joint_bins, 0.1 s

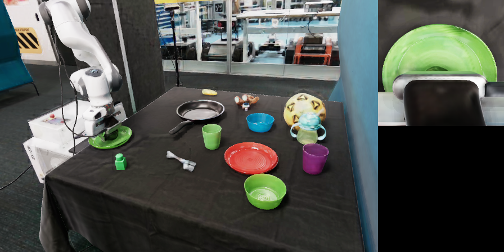R joints -16 -21 -32 -168 -21 150 21, 240 -220 29, -1 0 -100, -6 -100 0, 59. Camera 1008 -912 554, -42 78 -47, 90 44 -7

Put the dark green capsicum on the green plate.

128 128 128 128 128 128 128 254
